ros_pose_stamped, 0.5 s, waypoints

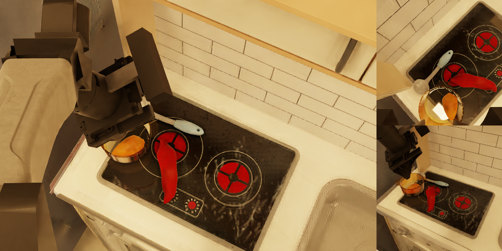R 375 159 85, 37 -28 -89, -70 -71 -8, 43. Camera 144 -85 803, 36 18 -92, 45 -89 0
pose: {position: {x: 0.3751, y: 0.1587, z: 0.0846}, orientation: {x: 0.894, y: -0.379, z: 0.233, w: 0.056}}
gripper: {position: 0.0427}

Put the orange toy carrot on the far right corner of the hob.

pose: {position: {x: 0.3678, y: 0.1605, z: 0.0721}, orientation: {x: 0.898, y: -0.378, z: 0.213, w: 0.065}}
gripper: {position: 0.0431}
